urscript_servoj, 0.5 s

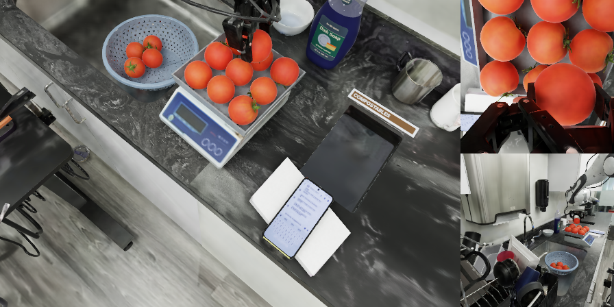R joints -12 38 -34 -94 12 135 39, 527 -500 190, -1 -24 -97, 100 6 -3, 60. Camera 135 -717 672, 35 22 -91, 63 -78 6
servoj([-0.2181, 0.6709, -0.5874, -1.6364, 0.2082, 2.3582, 0.6736])
rq_move(83)

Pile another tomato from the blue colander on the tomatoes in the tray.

servoj([-0.2791, 0.7854, -0.5499, -1.5305, 0.2388, 2.3799, 0.6376])
rq_move(199)
